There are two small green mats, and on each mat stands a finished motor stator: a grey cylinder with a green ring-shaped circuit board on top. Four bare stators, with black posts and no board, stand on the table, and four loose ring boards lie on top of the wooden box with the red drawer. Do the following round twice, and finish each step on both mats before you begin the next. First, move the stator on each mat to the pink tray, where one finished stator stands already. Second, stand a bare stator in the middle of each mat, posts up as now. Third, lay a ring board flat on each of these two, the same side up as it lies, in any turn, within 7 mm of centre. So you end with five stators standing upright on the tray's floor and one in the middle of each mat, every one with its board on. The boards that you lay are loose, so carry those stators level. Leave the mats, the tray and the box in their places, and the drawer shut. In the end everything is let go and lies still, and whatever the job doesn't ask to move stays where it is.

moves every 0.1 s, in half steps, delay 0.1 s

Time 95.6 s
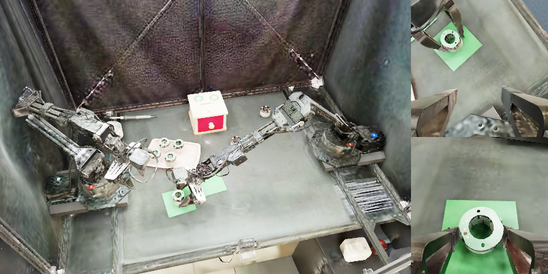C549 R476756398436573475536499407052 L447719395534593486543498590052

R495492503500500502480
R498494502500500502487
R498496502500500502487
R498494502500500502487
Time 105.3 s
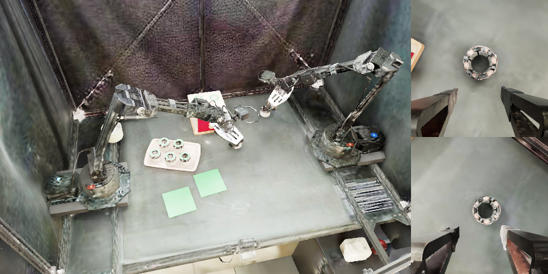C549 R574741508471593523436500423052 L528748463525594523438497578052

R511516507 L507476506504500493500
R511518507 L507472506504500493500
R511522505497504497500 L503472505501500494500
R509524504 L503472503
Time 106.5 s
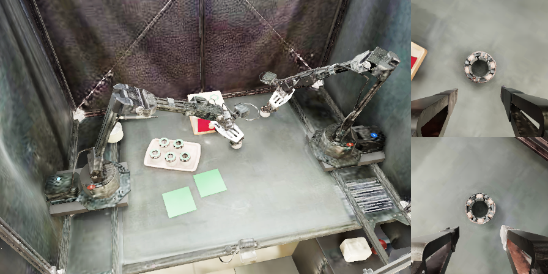C549 R575745509472593524435499424052 L529745464527593524438498578052

R506512501
R504512501
R502506500
R500504500
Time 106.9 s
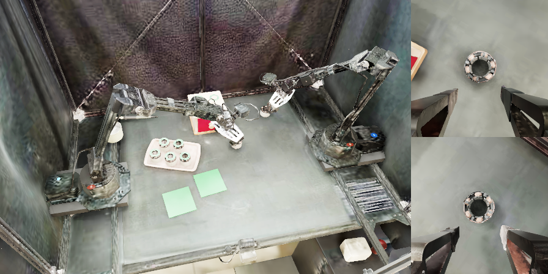C549 R576746509473593523434499425052 L529745464527593524438498578052

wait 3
L510514508
L521528517
L527544525
L531554527
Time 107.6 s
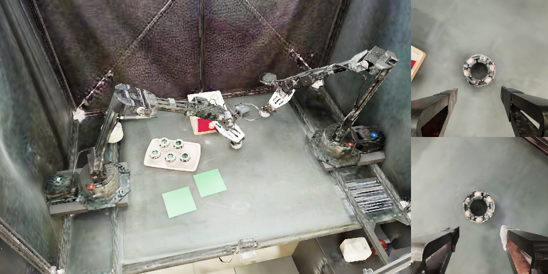C549 R576746509473593523434499425052 L530747465528593524438498579052

L525546526
L522538521
L515528514
L512522511
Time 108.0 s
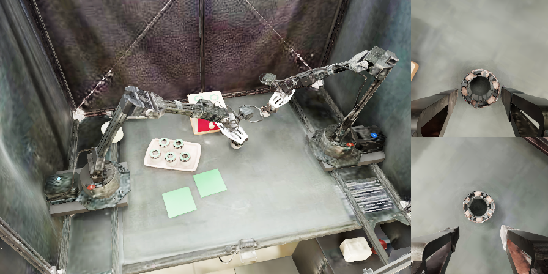C549 R576746509473593523434499425052 L534752468528593524438498579052

L508516508
L505514505
L503514505
L503514505
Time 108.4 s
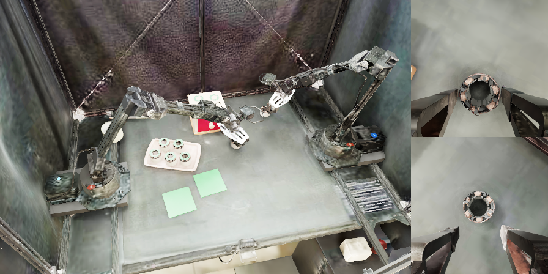C549 R576746509473593523434499425052 L535753469528593524438498579052

L503514505
L503512505
L501508504500498500479
L502508500500498500479
L500504500500498500486
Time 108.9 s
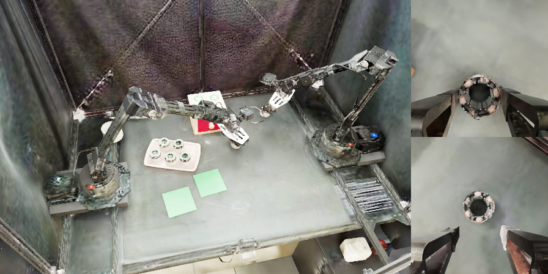C549 R576746509473593523434499425052 L535755469528593524438498578046

L500504500500500500486
L500504498500500500486
L500502500
L500498498
L497474495
L492452490500502500490
L476442470500506500490
L464434449501512496490
L458444433501516496490
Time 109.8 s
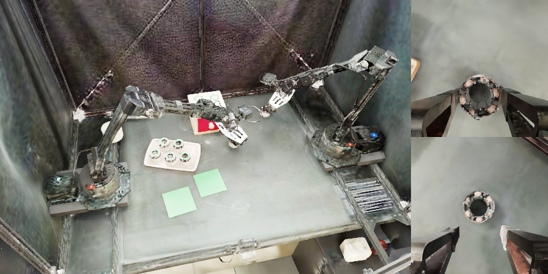C549 R576746509473593523434499425052 L532752468526594523439497579046

L456458424501518496490
L452472422501520496490
L450478423501520496490
L449480425501520496490
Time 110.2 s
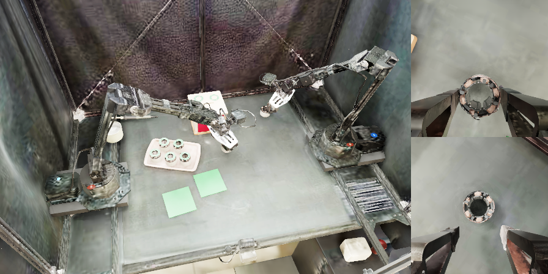C549 R576746509473593523434499425052 L523748457528594521446498584046

L447484425500522498490
L447486425500524498490
L447488425500524498490
L448488423501524496490
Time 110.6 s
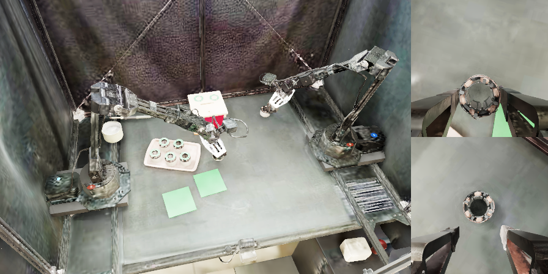C549 R576746509473593523434499425052 L514747445531594517457498590046

L445492424500524498490
L445494424500526498490
L443496424498526500490
L443494428498526500490
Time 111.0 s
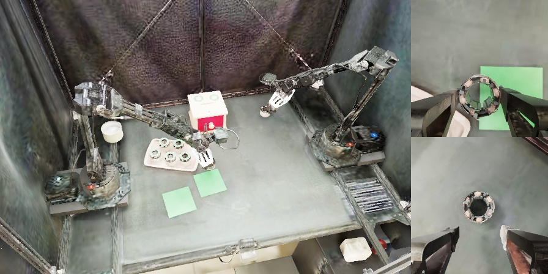C549 R576746509473593523434499425052 L505746434534593513470498595046

L443498426500528500490
L441500425500528500490
L441502425500530500490
L441502427498530500490
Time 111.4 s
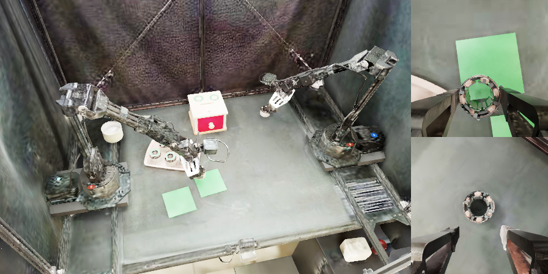C549 R576746509473593523434499425052 L496745422536593507486498599046

L439504427498530502490
L440506429500530500490
L444508432500530500490
L460508452500520502490
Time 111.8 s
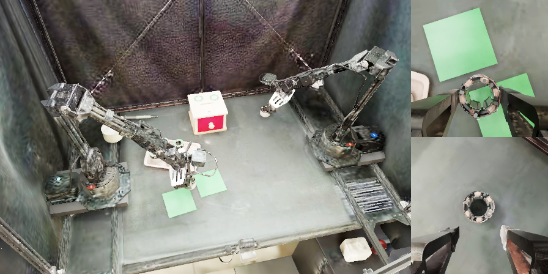C549 R576746509473593523434499425052 L486745410537593501504498600046

L466512461500516502490
L465514463500516502490
L470514471500514502490
L475516474500512502490
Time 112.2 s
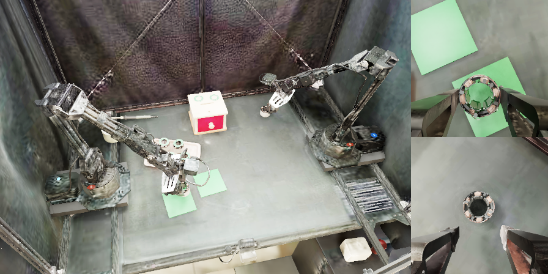C549 R576746509473593523434499425052 L482746404538593497514498599046

L474520478499512504490
L477518483499510504490
L481520483500506502490
L482524488500504502490
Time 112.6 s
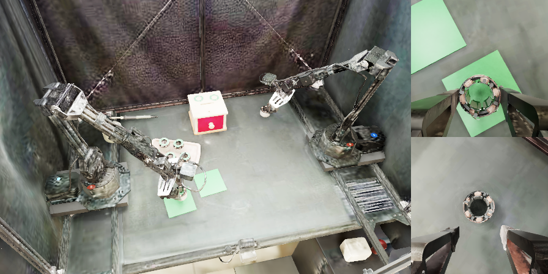C549 R576746509473593523434499425052 L479747401537593495519498598046

L484522490
L485524493501502506490
L485524495501502506490
L485526495
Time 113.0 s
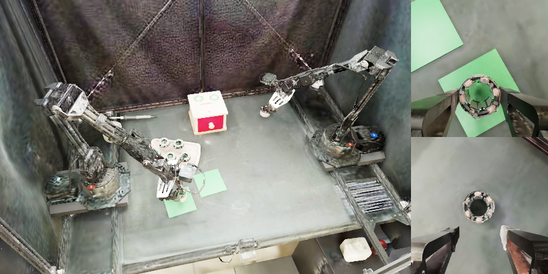C549 R576746509473593523434499425052 L479749400538592494520498598046

L487524495
L485524495
L485524495
L484522496
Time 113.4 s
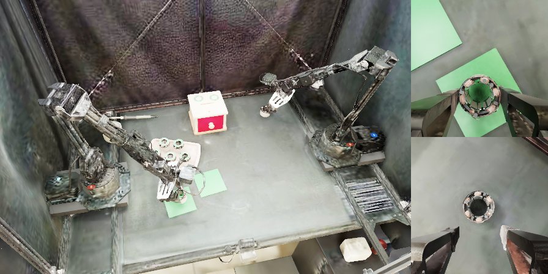C549 R576746509473593523434499425052 L479751400538592494520498598046

L486518497
L484516496
L484514496
L485514495
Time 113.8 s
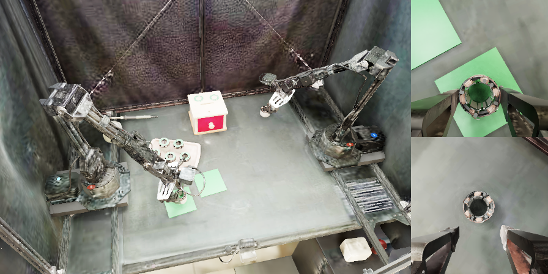C549 R576746509473593523434499425052 L479752400538592494520498598046

L484514496
L488510497
L494506499
L497502497
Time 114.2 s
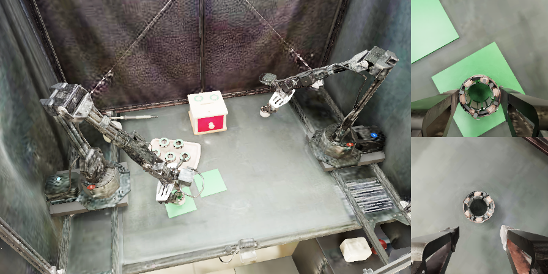C549 R576746509473593523434499425052 L478753400536593494521498598046

hold
hold
hold
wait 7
R492516506 L500500500500500500514
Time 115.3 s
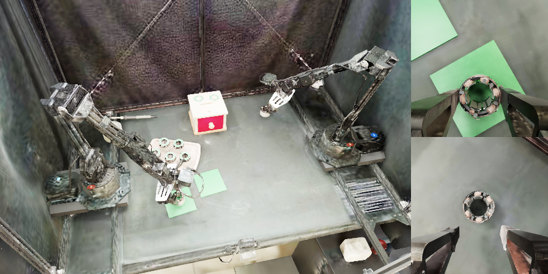C549 R576746509473593523434499425052 L477754400536593494521498598046

R482530516 L500500500500500500507
R472538522 L500490500500500500506
R470540526 L500478500
R472532524 L502452500
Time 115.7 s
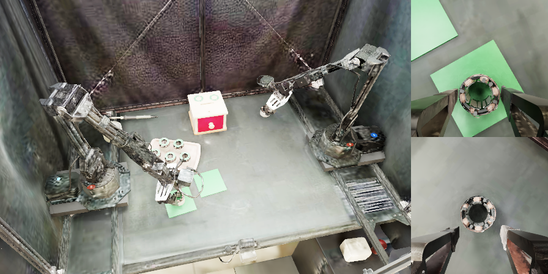C549 R574752512473594522434499425052 L477753400536593494521498598052

R475526519 L506432499
R482516514 L512424519499494496500
R486508509 L514430538499486496500
R490502506 L515444561499476494500
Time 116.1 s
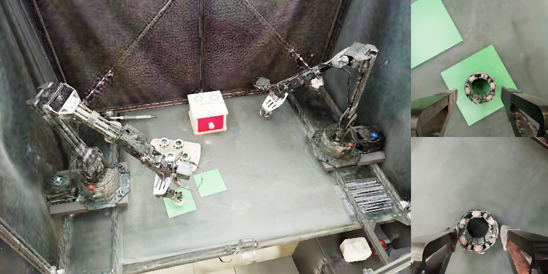C549 R571756514473594522434499425052 L477743401536593495519498598052

R493500505 L516454573499472494500
R495500503 L519460580500470492500
R495498503 L520464583500468492500
R495498503 L520466583502470492500
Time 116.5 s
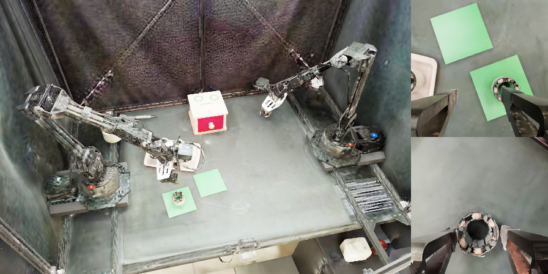C549 R571756515473594522434499425052 L478735413540592501502498600052

R496500501 L520468583502470490500
R496500501502500500480 L520470584502470490500
R496500499502500500480 L519470586502472490500
R498478500502500500487 L521470589503472488500
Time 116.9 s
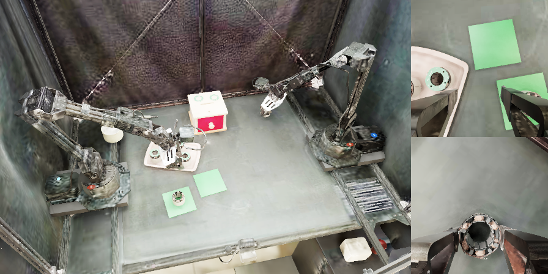C549 R570756515473593523434499425046 L481731427543590509485498599052

R495458495500498500487 L521474589503472488500
R481444477502490502487 L519480588504474491500
R464440459502484502490 L521480589504476491500
R453456438502476502490 L520480591505476489500
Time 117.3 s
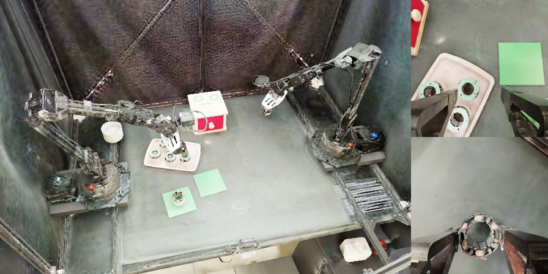C549 R569751513474594521436499424046 L483727441546587517468498595052

R446466432503472503490 L520480591505476489500
R446478432503472505490 L520480591507478489500
R446482432501472504490 L520482593507480489500
R446484432501472504490 L518482592507480489500
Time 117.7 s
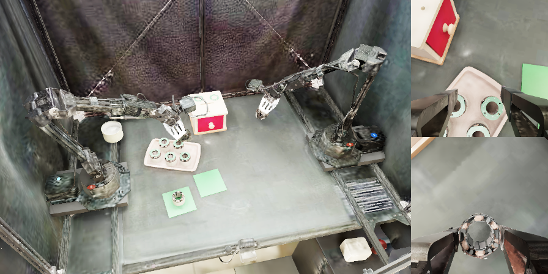C549 R561748501470594517449499414046 L485725455548584526455498590052

R446486432502472502490 L516484594506480491500
R446488428502472502490 L518484594506482491500
R448492429502474502490 L518484594506482491500
R450496429500474500490 L517482596508482490500
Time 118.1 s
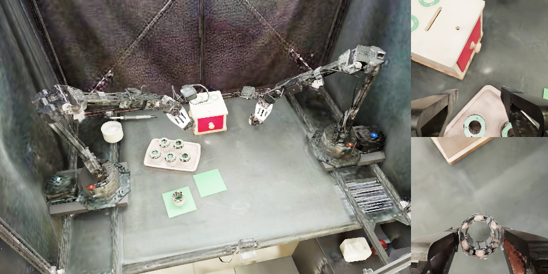C549 R553746489466593512464499407046 L487723470548581534445498584052

R448496429500474500490 L518484594508484490500
R447496426500474500490 L516484594508486492500
R449496427500476502490 L515482596508486492500
R448494429502476502490 L513484595508486494500
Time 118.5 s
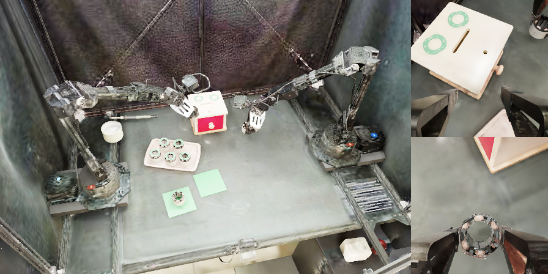C549 R545746477465594506479499402046 L490722485549577541438498578052

R450496429502478500490 L515484596508486492500
R447494426500478502490 L516486594508486492500
R449494427500478500490 L514488593508488492500
R449494427500480500490 L510494582508490494500
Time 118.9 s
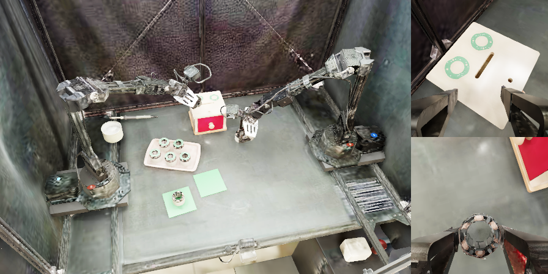C549 R536746465465594502492499400046 L492721499548574547432498573052

R449492427500480502490 L508498572507492495500
R449492427500480502490 L508504557505494497500
R447490426500482502490 L508504547505496497500
R449492427500482502490 L504506538505496497500
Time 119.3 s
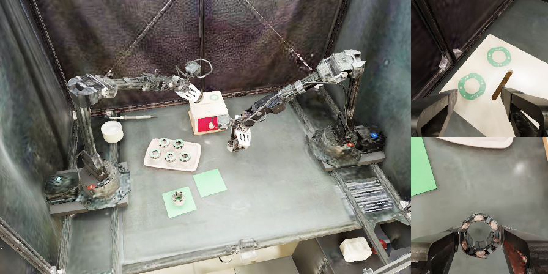C549 R528746453465594497504499400046 L494723509547573550429498570052

R451492425502482502490 L502506529505496497500
R451490425502484502490 L501504523505498497500
R449488425500484502490 L502500519
R449490427500486502490 L500498516
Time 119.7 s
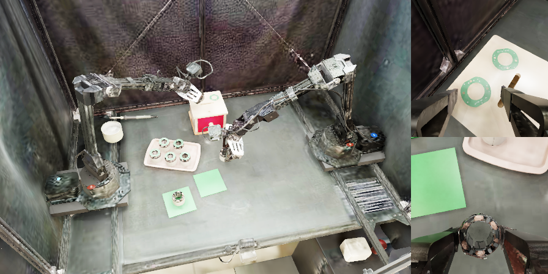C549 R520747441466594494515499401046 L494726511547572552428497569052

R449488427500486502490 L498502516
R449490425499486504490 L499502514
R453492428499488504490 L497504512
R465490447499490504490 L497500512
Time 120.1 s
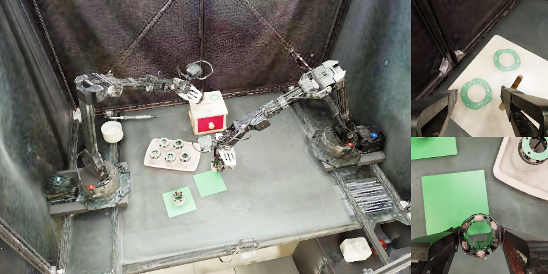C549 R511748430467594491523499403046 L495728512547571552428498569052

R473496457500492502490 L496498509
R473498463499494504490 L496496507
R477500466499494504490 L496498509
R484492472 L494498509
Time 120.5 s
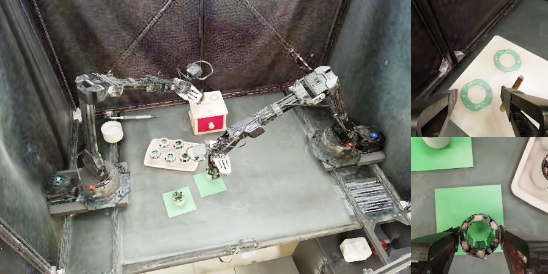C549 R507750423467594490526499404046 L495728512547571552428498569052

R488496479 L496496509
R491496486 L496498507
R492498488 L499498506
R492490490
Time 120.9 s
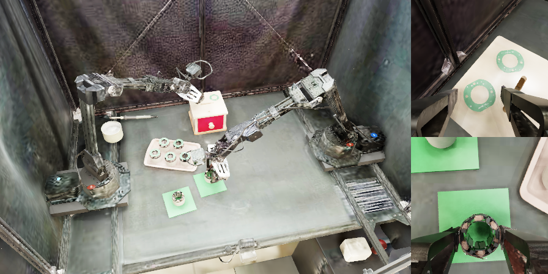C549 R506753421468594490527499404046 L494728513547571553427497569052

R492484490
R494482490
R494482490
R494482490
R494482490 L502496500
R496490491 L502496500
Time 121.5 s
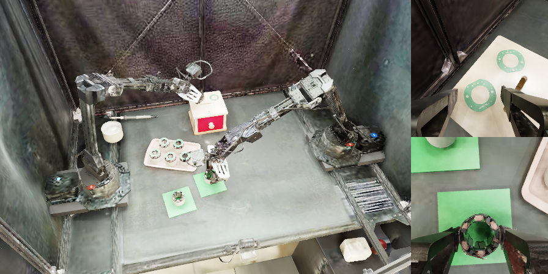C549 R506754421467594490528499404046 L494728513547571553428497569052

R495496495 L502496500
R498502498
R498504500 L502496500
R500510500
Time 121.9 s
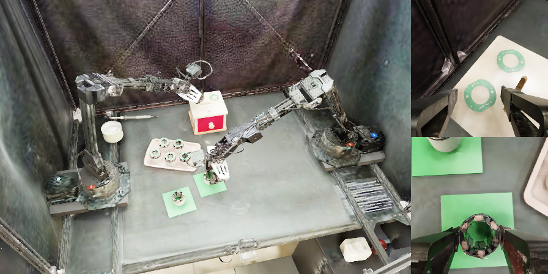C549 R505753420466593489528499404046 L494728513547571553428497569052

R502508500
R502508500
R504508501
R504506501
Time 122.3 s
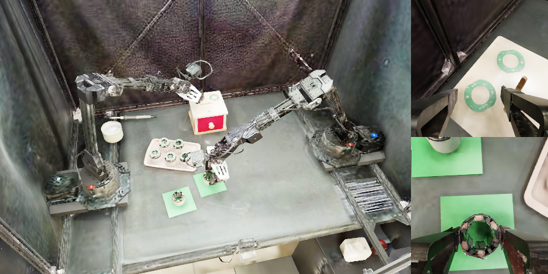C549 R505754420465593489528499404046 L494728513547571553428497569052

R504504501
R504504501
R506506501
R506506501
R504504499
R502504500
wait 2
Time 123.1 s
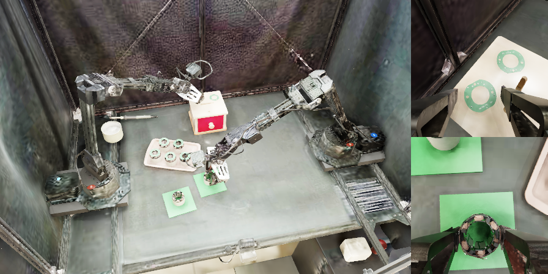C549 R505754420466593489528499404046 L494728513547571553428497569052

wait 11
R500498500500500500514 L498506500
R500498500500500500508 L500508500500500502500
R500500500500500500506 L500512500
L500516498497500503500
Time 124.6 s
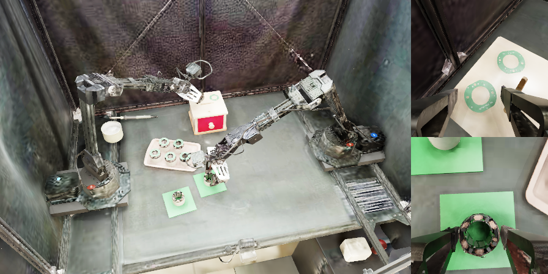C549 R505754420466593489528499404052 L494728514547570553427497569052

L498522498
L498524498
L500522498497500503500
L500522498
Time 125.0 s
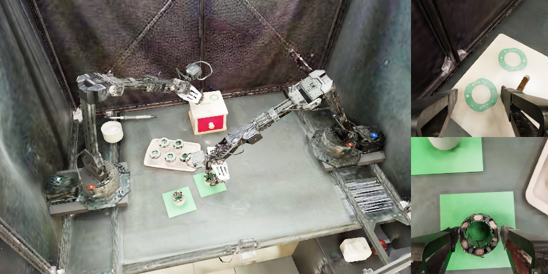C549 R505754420466593489528499404052 L494729514546571553427497568052

L499526496495502505500
R498496502 L501526496495502505500
L500500500500500500500
R500500500 L500500500
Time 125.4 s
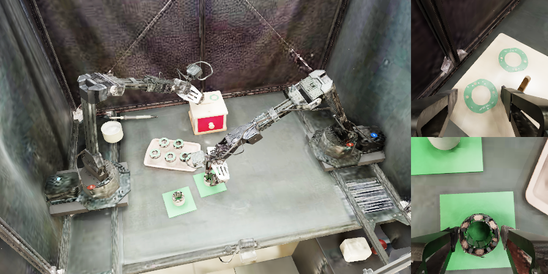C549 R505754420466593489528499404052 L494730514546571552427497568052

hold
hold
L498504500500500502477
L500504498500500500477
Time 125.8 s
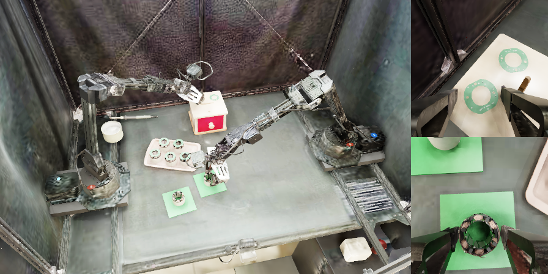C549 R505754420466593489528499404052 L494730514546571553427497568047

R502478500 L500502500500500500487
R500452500 L500502500500500500488
R510428494500498500500 L498492498498500502488
R513410487500496502500 L497478497500500502488
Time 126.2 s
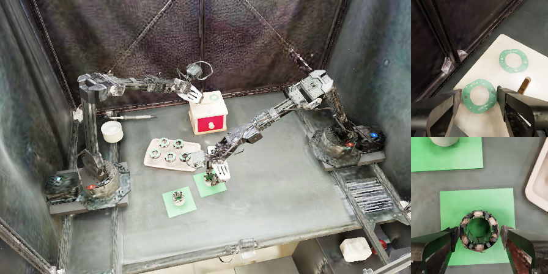C549 R506753420468594490528499404052 L494730514546571553427497568042

R534420475500492498500 L485460484500500498490
R553436465503488495500 L476440472505500495490
R567454460504486491500 L462454452
R573464459505486489500 L450476441
